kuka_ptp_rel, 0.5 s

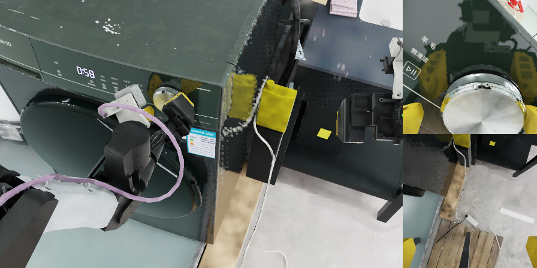R joints -13 76 97 -83 -6 -12, 272 -275 924, 48 0 -88, 1 -100 0, 94. L joints -27 92 30 54 -16 -42, 403 73 780, 97 -19 -13, -7 -77 64, 82. Camera -87 -27 1417, 56 3 -83, 6 -100 0

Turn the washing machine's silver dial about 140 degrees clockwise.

L: PTP_REL {A1 0.07, A2 -0.17, A3 0.09, A4 -0.29, A5 0.53, A6 0.11}
L: GRIP(60.8)
